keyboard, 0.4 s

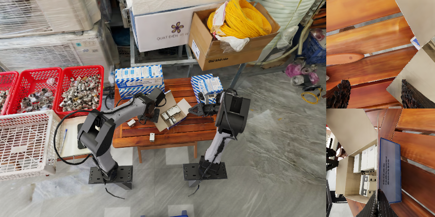R 141 918 482, -86 48 18, 51 78 35, 1. L -78 916 438, -1 98 20, 98 5 -17, 53. Camera 983, -1 88 48, 100 1 0

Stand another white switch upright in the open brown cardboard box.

R> x1 L> a47 s5 e15 z7
